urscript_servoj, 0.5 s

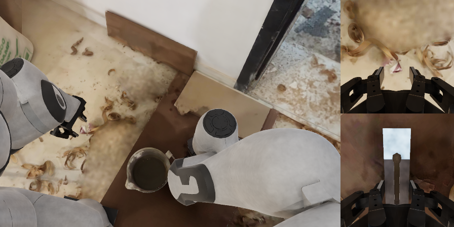R joints 2 -1 30 -170 4 170 121, 272 -70 40, 0 0 -100, -67 74 0, 41. L joints 1 -4 23 -168 -21 157 99, 274 337 47, -4 -20 -98, -98 17 0, 45. Camera 59 -19 946, 34 8 -94, 24 -97 0
servoj([0.0285, -0.0147, 0.5227, -2.9741, 0.0623, 2.9603, 2.1084]) # right
rq_move(131) # right
servoj([0.0233, -0.0652, 0.3996, -2.9390, -0.3657, 2.7325, 1.7262]) # left
rq_move(119) # left

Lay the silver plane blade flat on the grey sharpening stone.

servoj([0.0293, -0.0214, 0.5235, -2.9782, 0.0633, 2.9602, 2.1044]) # right
rq_move(153) # right
servoj([0.0233, -0.0750, 0.4002, -2.9450, -0.3658, 2.7325, 1.7262]) # left
